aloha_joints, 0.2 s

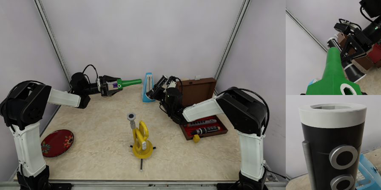R joints 43 116 63 53 27 35, 461 -79 191, 96 27 -1, 21 -79 -58, 33. L joints -15 113 64 64 66 28, 409 129 247, 14 -99 10, -74 -17 -65, 50. Camera -170 7 659, 77 0 -64, 0 -100 0
[-0.267, 1.967, 1.110, 1.111, 1.154, 0.486, 0.53, 0.745, 2.023, 1.106, 0.917, 0.476, 0.612, 0.35]

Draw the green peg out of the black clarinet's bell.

[-0.274, 1.950, 1.087, 1.119, 1.149, 0.496, 0.47, 0.756, 2.131, 1.074, 1.065, 0.383, 0.330, 0.00]
